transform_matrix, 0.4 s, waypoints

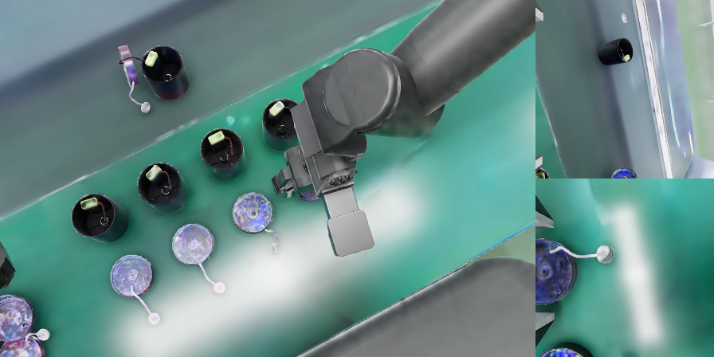R 283 -101 16, 0 -1 -100, 14 99 -1, 77. L 364 344 167, 80 -17 -57, -23 -97 -3, 107. Camera 153 33 786, 21 -9 -97, -42 -91 0
right matrix: -0.990 0.141 -0.002 0.283 0.141 0.990 -0.006 -0.101 0.001 -0.007 -1.000 0.016; gripper: 0.077
left matrix: 0.550 -0.227 0.804 0.364 -0.154 -0.973 -0.169 0.344 0.821 -0.031 -0.570 0.167; gripper: 0.107

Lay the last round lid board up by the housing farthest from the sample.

right matrix: -0.963 0.271 0.009 0.297 0.271 0.960 0.070 -0.115 0.010 0.070 -0.998 0.075; gripper: 0.078
